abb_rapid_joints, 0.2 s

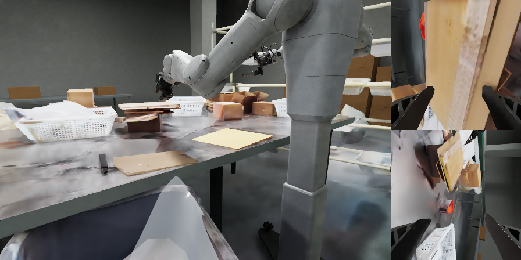R joints -81 -9 77 -108 -11 -26 19, 498 -223 333, 67 66 -34, 24 24 94, 71. L joints 54 -62 -64 -82 55 16 -50, 666 224 195, 81 -4 -58, -58 3 -82, 61. Camera -381 778 266, 78 -59 -21, -61 -80 -2
T_ROB_R: MoveAbsJ [-80.6,-8.8,77.0,-107.7,-11.3,-25.5,18.5], vmax, fine, tool0;
T_ROB_R: g_MoveTo 71.2;
T_ROB_L: MoveAbsJ [54.1,-62.2,-63.7,-81.6,55.2,15.9,-50.3], vmax, fine, tool0;
T_ROB_L: g_MoveTo 61.3;

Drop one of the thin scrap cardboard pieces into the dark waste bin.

T_ROB_R: g_MoveTo 71.9;
T_ROB_L: MoveAbsJ [57.1,-57.3,-66.0,-93.4,54.2,19.4,-57.2], vmax, fine, tool0;
T_ROB_L: g_MoveTo 60.2;
